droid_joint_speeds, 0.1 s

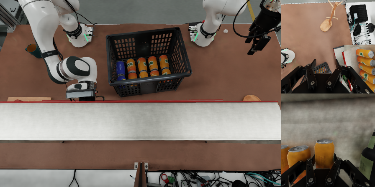R joints 15 23 9 -102 -147 142 150, 783 -245 366, 100 7 -5, 7 -100 0, 67. L joints -20 -33 7 -125 12 103 -91, 430 488 483, 24 7 -97, 95 -24 21, 77. Camera 830 11 1019, -32 -1 -95, 0 100 -1

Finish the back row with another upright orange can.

[0.00, 0.05, 0.00, -0.01, -0.03, -0.05, 0.04, 0.70, 0.00, 0.00, 0.00, 0.00, 0.00, 0.00, 0.00, 0.13]
